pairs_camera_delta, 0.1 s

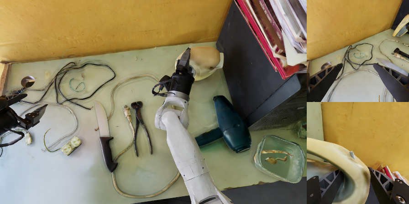R 136 -169 758, 27 -93 23, -31 -31 -90, 53. L -405 1 709, 36 -46 81, 89 43 -16, 82. Camera 799, 0 -40 -91

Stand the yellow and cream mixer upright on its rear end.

R: position x=+1 y=+4 z=+7 rotation rx=-0.4 ry=-0.1 rz=+0.3 grip=-40
